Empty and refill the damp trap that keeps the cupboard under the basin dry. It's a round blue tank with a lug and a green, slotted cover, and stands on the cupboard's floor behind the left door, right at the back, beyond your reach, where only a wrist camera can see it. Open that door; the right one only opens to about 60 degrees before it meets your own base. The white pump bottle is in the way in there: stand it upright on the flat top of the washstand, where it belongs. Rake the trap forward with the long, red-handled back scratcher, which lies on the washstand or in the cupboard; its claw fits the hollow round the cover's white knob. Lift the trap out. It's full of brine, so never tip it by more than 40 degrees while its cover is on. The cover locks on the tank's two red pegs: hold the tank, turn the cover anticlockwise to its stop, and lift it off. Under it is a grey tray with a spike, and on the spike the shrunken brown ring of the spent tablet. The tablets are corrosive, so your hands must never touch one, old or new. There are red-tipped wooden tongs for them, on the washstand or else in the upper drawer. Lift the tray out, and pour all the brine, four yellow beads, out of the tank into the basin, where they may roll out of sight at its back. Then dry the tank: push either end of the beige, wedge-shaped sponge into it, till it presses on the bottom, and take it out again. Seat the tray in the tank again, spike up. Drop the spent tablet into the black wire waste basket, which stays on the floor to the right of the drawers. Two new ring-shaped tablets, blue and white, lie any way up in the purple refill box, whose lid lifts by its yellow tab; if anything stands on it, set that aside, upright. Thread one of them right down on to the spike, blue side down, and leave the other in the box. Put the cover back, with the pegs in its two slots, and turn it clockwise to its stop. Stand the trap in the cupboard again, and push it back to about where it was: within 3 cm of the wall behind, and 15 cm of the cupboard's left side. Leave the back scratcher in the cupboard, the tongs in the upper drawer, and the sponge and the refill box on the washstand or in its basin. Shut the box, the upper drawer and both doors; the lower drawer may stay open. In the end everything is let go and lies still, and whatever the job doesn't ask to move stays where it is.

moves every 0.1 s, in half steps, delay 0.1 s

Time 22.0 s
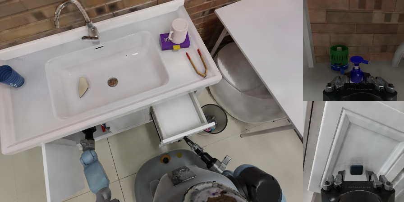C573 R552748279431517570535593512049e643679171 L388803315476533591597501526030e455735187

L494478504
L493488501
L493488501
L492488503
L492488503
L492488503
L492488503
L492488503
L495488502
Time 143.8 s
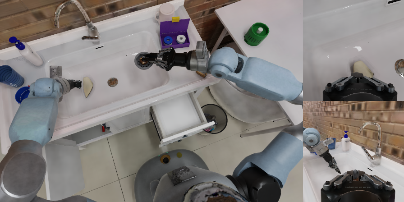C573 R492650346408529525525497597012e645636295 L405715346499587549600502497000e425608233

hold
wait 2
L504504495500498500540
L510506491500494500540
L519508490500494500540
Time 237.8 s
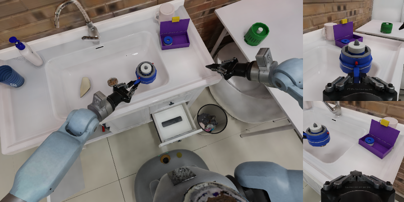C573 R557662347438564546558498581000e648591238 L486678331554544571579501439014e412611202

R478500538498508499500
R474496554500510500500
R469496561500510500500
R479498541500508500500
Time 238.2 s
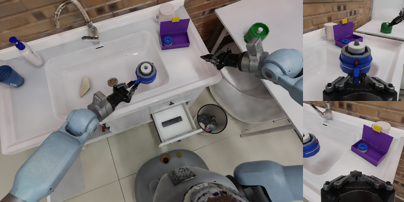C573 R551661357441564550564498577000e643589247 L486678331554544571579501439014e412611202

R478498543500508500500
R473496556500510500500
R468494563500510500500
R479498541498506499500
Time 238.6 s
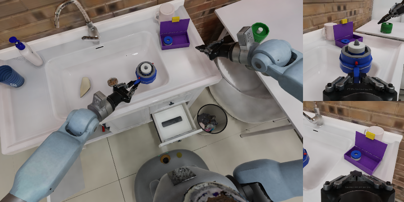C573 R546659368445563555569498572000e637586256 L486678331554544571579501439014e412611202

R480498544498508499500
R475496557500512500500
R467494564500512500500e461498553
R478498543500508500500e476504538
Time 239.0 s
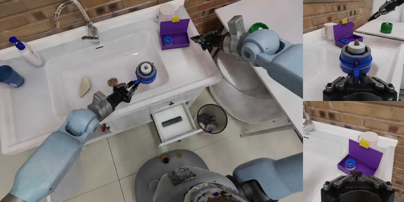C573 R541657379449563559574498567000e629584264 L486678331554544571579501439014e412611202

R478498543500508500500
R473496556500510500500
R467494564500510500500
R481498546500508500500
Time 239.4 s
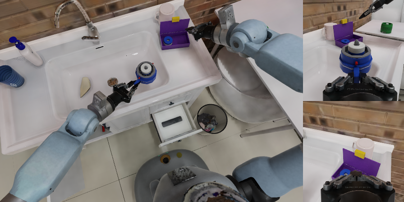C573 R535655389453562562579498562000e621583271 L486678331554544571579501439014e412611202

R479498546500508500500
R475496557500510500500
R467494564500512500500
R479496546500508500500
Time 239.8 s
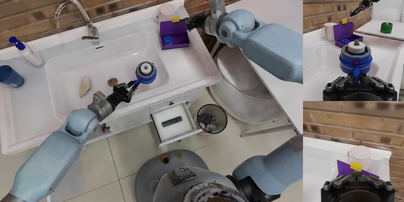C573 R530654400457562566583498556000e613584279 L486678331554544571579501439014e412611202

R481500546500506500500e479520537
R482504560500508500500e474528548
R484506545
R492518536
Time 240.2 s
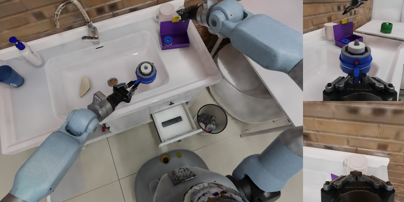C573 R526653410460561568586498551000e606587286 L486678331554544571579501439014e412611202

R495528539
R499544513
R503546486
R508534454e539502488
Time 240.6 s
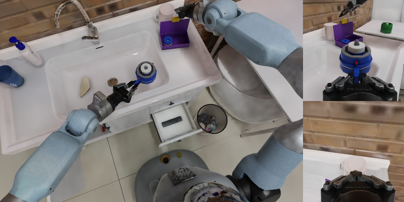C573 R525657415460561569586498551000e604590290 L486678331554544571579501439014e412611202

R512522434e553498476
R505514424
R502524425
R507536429
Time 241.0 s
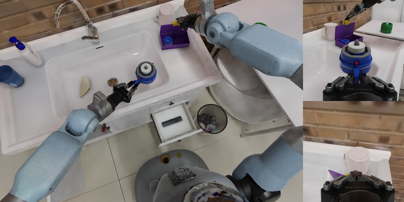C573 R527660404461560569586498551000e613589286 L486678331554544571579501439014e412611202

R510544433e544508483
R508558443e538516496
R503564451
R500568463
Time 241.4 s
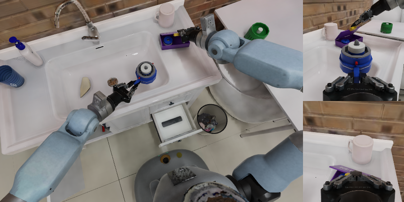C573 R529667393461560569586498551000e619590283 L486678331554544571579501439014e412611202

R504574474
R505562483
R505546489
R502534494e505516515
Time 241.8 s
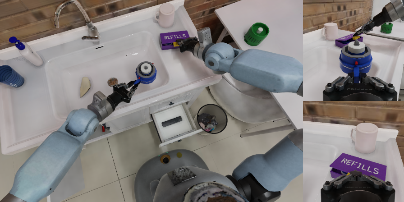C573 R529678389460561569586498551000e620592285 L486678331554544571579501439014e412611202

R503534497e507518516
R500524496
R499514493
R501470487
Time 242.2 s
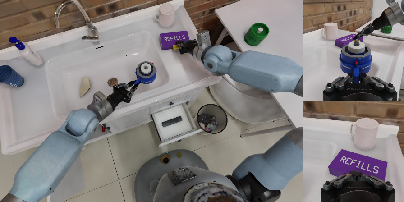C573 R529681389461561569586498551000e621594287 L486678331554544571579501439014e412611202

R502430484
R499440491
R499480497
R502510496
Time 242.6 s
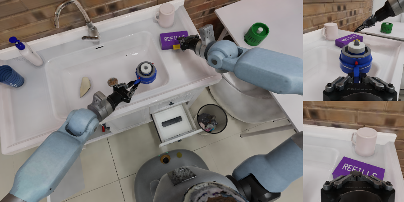C573 R529672388461561569586498551000e623592282 L486678331554544571579501439014e412611202

R502510496
R502510496
R502510496
R502510496
R502508496
R501504498
hold
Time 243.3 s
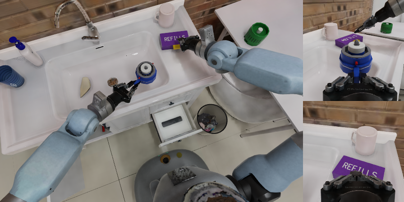C573 R529673387461561569586498551000e624592282 L486678331554544571579501439014e412611202

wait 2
R529498492501498503540
R558494485505498504540
R574492483505498504540
R567490480505496504540
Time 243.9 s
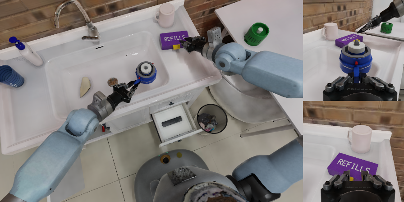C573 R537672386459559569585498552033e631594278 L486678331554544571579501439014e412611202

R568488482507496505540
R568490480507496505540e582550453
R568492480505498504537e581558451
R566490482507498505523
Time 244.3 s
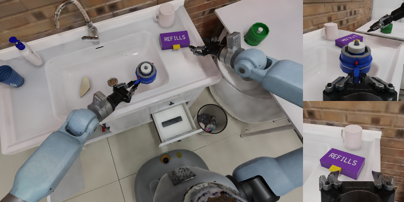C573 R552671382455555570584498554086e647602269 L486678331554544571579501439014e412611202

R566486482507496505511
R570490483505496504500
R572488488507498505500
R571490490507500505500
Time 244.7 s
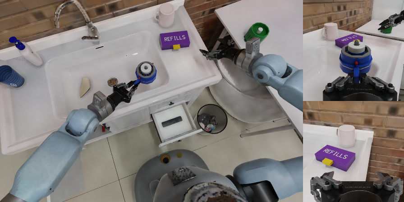C573 R566669378452551571582498557103e659612258 L486678331554544571579501439014e412611202

R571494495507500505500e524516447
R574496498507500505500e516506450
R576498503507502505500
R579500508507502503500
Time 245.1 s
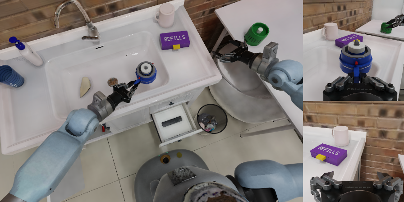C573 R580669376449547572582499558103e663614248 L486678331554544571579501439014e412611202

R579502513507502503500
R581504514506504502500
R580506515506504502500
R579506519507504503500
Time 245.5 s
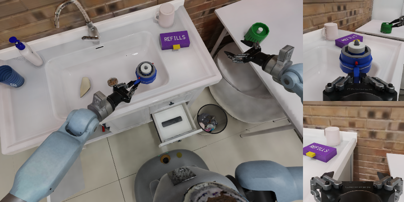C573 R594670378448542575582499557103e663613242 L486678331554544571579501439014e412611202

R579508519506506502500
R577508518506504502500
R577508518506504502500
R579510519506506502500
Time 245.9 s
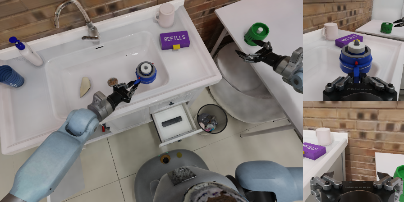C573 R609672381449538577583499556103e664614241 L486678331554544571579501439014e412611202

R577508518507504503500
R579510517507504503500
R579510517506504502500
R579508517506504502500
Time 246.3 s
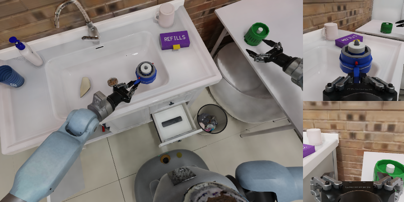C573 R623674384450533580584499554103e665617242 L486678331554544571579501439014e412611202

R579506519506504502500
R573506517506504502500
R550502514504504502500
R541502510504504502500
